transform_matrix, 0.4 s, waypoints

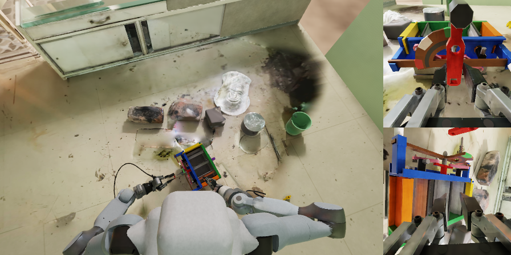R 274 -83 246, 53 53 -66, 50 43 75, 19. L 298 110 169, 44 -86 -27, -89 -45 0, 22. Camera 46 15 1509, 41 -2 -91, 0 -100 2
right matrix: -0.687 0.497 0.530 0.274 0.726 0.434 0.534 -0.083 0.035 0.752 -0.658 0.246; gripper: 0.019
left matrix: 0.127 -0.891 0.437 0.298 -0.238 -0.455 -0.858 0.110 0.963 0.005 -0.270 0.169; gripper: 0.022

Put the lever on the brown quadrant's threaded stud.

right matrix: -0.687 0.497 0.530 0.274 0.726 0.433 0.534 -0.083 0.036 0.752 -0.658 0.246; gripper: 0.020
left matrix: 0.127 -0.891 0.436 0.300 -0.239 -0.454 -0.859 0.109 0.963 0.005 -0.270 0.155; gripper: 0.009
